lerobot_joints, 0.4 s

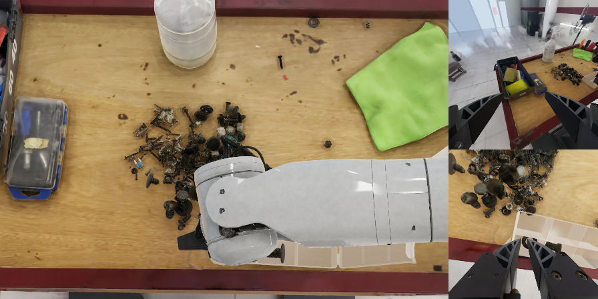R joints -2 -58 -19 -120 168 11 -74, 251 -37 41, -4 0 -100, 18 -98 0, 13. L joints 130 -62 -167 -128 -15 49 -82, 259 414 233, 75 -30 -59, -39 -92 -2, 90. Camera 162 -24 918, 26 0 -96, 2 -100 0
{"right_j1.pos": -2.3, "right_j2.pos": -58.3, "right_j3.pos": -19.1, "right_j4.pos": -119.5, "right_j5.pos": 167.7, "right_j6.pos": 10.7, "right_j7.pos": -74.0, "right_grip.pos": 15, "left_j1.pos": 130.0, "left_j2.pos": -62.4, "left_j3.pos": -167.2, "left_j4.pos": -128.5, "left_j5.pos": -15.4, "left_j6.pos": 48.9, "left_j7.pos": -82.5, "left_grip.pos": 100}

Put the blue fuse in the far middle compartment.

{"right_j1.pos": 0.1, "right_j2.pos": -58.7, "right_j3.pos": -16.7, "right_j4.pos": -119.6, "right_j5.pos": 171.8, "right_j6.pos": 11.2, "right_j7.pos": -76.2, "right_grip.pos": 22, "left_j1.pos": 130.0, "left_j2.pos": -62.4, "left_j3.pos": -167.2, "left_j4.pos": -128.5, "left_j5.pos": -15.4, "left_j6.pos": 48.9, "left_j7.pos": -82.5, "left_grip.pos": 100}
